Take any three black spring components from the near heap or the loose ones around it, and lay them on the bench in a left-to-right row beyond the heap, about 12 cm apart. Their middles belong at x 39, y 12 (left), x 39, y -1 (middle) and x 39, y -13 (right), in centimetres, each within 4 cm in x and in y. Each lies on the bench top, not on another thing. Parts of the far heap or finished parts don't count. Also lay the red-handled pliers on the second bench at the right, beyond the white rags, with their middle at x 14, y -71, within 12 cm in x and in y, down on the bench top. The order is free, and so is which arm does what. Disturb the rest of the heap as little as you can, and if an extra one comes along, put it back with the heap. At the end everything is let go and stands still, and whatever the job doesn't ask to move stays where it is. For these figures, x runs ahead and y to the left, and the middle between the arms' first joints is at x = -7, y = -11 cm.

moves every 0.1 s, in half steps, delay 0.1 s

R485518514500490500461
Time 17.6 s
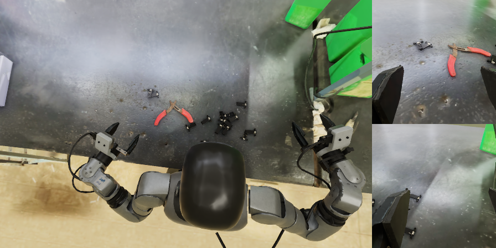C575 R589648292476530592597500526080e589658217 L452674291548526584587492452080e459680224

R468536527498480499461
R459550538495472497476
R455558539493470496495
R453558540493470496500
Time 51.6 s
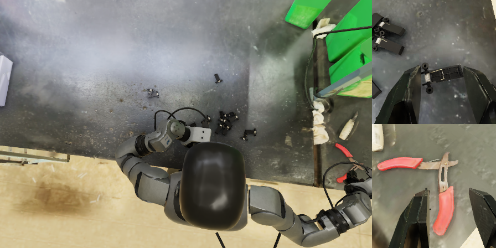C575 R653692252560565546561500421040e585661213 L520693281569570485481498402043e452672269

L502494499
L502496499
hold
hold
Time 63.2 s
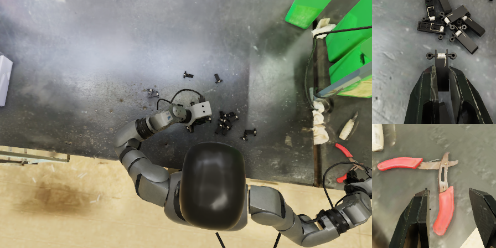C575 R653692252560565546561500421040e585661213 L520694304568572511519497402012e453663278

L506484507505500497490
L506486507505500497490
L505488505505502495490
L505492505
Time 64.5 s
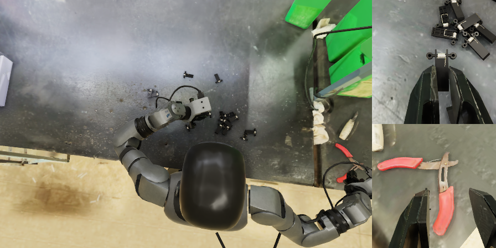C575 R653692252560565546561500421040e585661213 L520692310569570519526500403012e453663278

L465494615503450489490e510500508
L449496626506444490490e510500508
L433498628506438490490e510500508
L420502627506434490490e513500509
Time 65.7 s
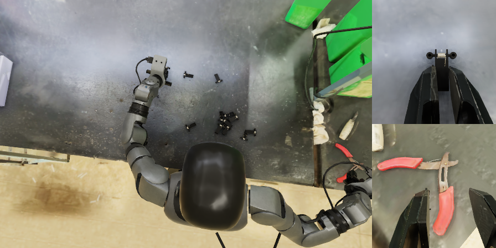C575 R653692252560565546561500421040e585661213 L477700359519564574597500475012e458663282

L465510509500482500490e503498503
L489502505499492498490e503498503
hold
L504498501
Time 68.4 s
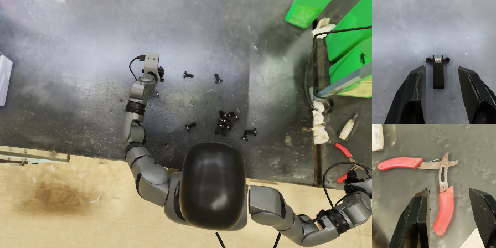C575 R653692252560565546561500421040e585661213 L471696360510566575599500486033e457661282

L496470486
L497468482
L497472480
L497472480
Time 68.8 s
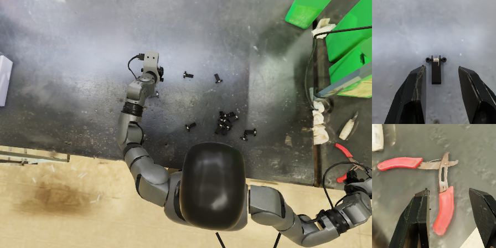C575 R653692252560565546561500421040e585661213 L471691358510565575599500486033e455660282

L495472483
L495484489
L495492495
L493498498
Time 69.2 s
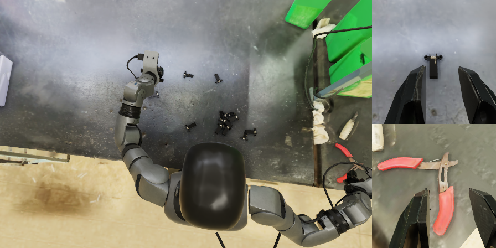C575 R653692252560565546561500421040e585661213 L472687355511565575599500485033e454660281

L493500498
L491500498
L491500498
L494500500
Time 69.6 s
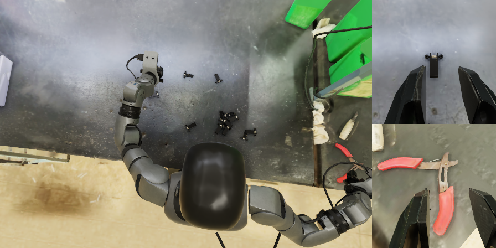C575 R653692252560565546561500421040e585661213 L472687355511565575599500486033e454660281

hold
hold
hold
hold
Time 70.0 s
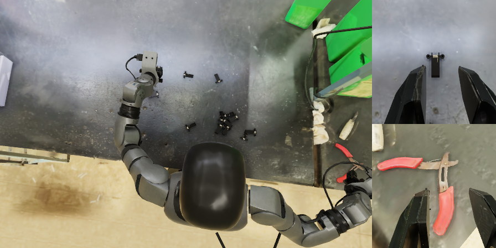C575 R653692252560565546561500421040e585661213 L471687355510565575599500486033e454660280

hold
hold
hold
hold
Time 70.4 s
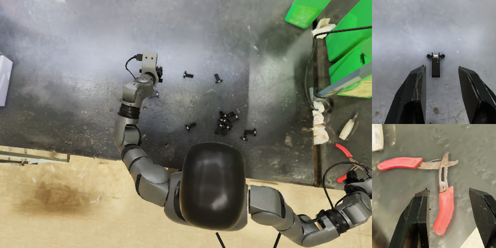C575 R653692252560565546561500421040e585661213 L471687355510565575599500487033e454660280

hold
hold
hold
hold
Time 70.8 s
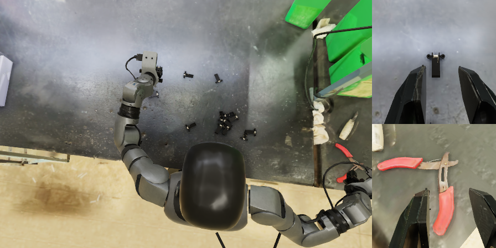C575 R653692252560565546561500421040e585661213 L471687355510565575599500487033e454660280

done
